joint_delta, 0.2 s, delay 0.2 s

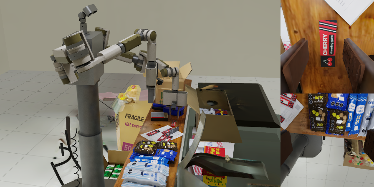R joints 21 36 -107 -73 -102 -126, 427 -376 334, 0 1 -100, 1 -100 -1, 84. L joints 13 100 -49 -79 83 38, 549 16 60, 0 0 -100, -99 13 0, 40. Camera 517 -1777 865, -10 93 -34, 99 10 0

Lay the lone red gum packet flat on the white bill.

L525510523520485511501
